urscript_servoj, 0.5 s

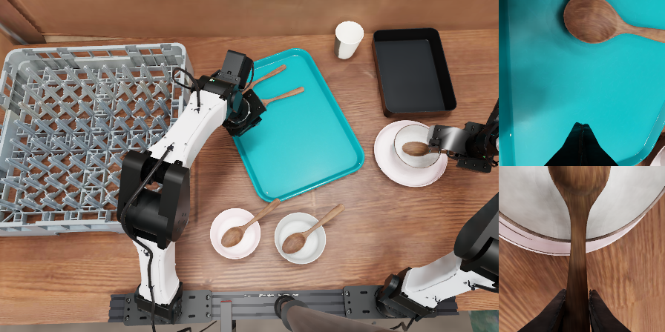R joints -31 103 75 -51 1 -102, 321 -448 89, 19 -15 -97, 93 -30 23, 13. L joints -22 120 96 -47 15 -54, 431 37 86, 19 -36 -91, 46 -79 41, 0. Camera 24 36 891, 34 2 -94, -2 -100 -3
servoj([-0.5396, 1.7973, 1.3057, -0.8886, 0.0175, -1.7854]) # right
rq_move(217) # right
servoj([-0.3790, 2.0987, 1.6756, -0.8181, 0.2571, -0.9415]) # left
rq_move(255) # left

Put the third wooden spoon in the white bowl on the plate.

servoj([-0.5236, 1.8373, 1.3129, -0.8988, 0.0100, -1.7955]) # right
rq_move(255) # right
